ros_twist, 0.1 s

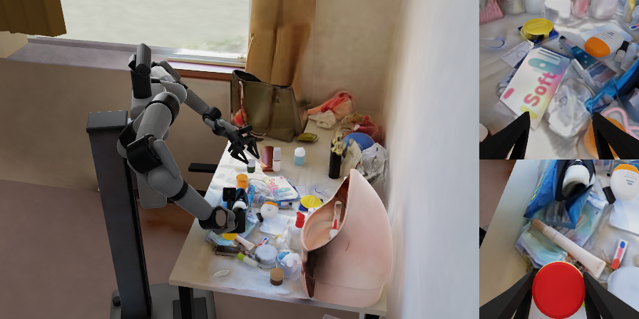R 236 -241 143, 10 70 -71, 99 -14 -1, 43. L 376 183 103, 48 -75 -46, -84 -55 1, 56. Camera 97 -1530 1287, 11 82 -56, 99 -13 0

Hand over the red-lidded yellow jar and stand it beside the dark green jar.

right_twist: {linear: {x: 0.020, y: 0.031, z: 0.024}, angular: {x: 0.00, y: 0.00, z: 0.00}}
right_gripper: {position: 0.032}
left_twist: {linear: {x: 0.002, y: -0.028, z: 0.012}, angular: {x: -0.03, y: -0.01, z: -0.09}}
left_gripper: {position: 0.057}
